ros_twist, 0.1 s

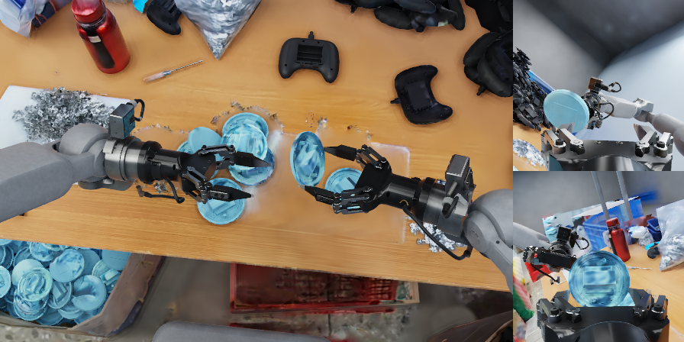R 435 -93 189, 27 92 -27, 88 -35 -32, 85. L 395 -8 225, -12 -97 21, -77 23 59, 87. Camera 113 -35 1142, 31 3 -95, 11 -99 0

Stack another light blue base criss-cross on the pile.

right_twist: {linear: {x: -0.020, y: -0.101, z: -0.109}, angular: {x: -0.68, y: 0.11, z: -0.17}}
right_gripper: {position: 0.079}
left_twist: {linear: {x: -0.006, y: -0.020, z: -0.046}, angular: {x: 0.20, y: -0.63, z: -0.29}}
left_gripper: {position: 0.088}
